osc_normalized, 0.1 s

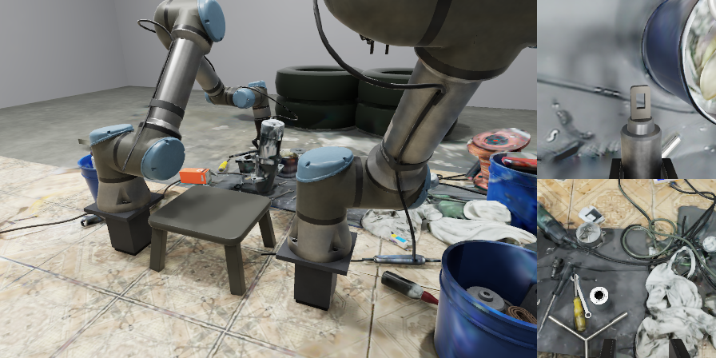R 373 -356 586, 51 1 -86, 2 -100 0, 36. L 621 71 130, -3 -22 -98, 38 -90 19, 24. Camera -655 -435 620, 85 34 -40, 37 -93 0

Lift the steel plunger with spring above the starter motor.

[0.000, 0.000, 0.000, 0.000, 0.000, 0.000, 0.19, -0.001, 0.000, -0.002, 0.000, 0.000, 0.000, 0.99]
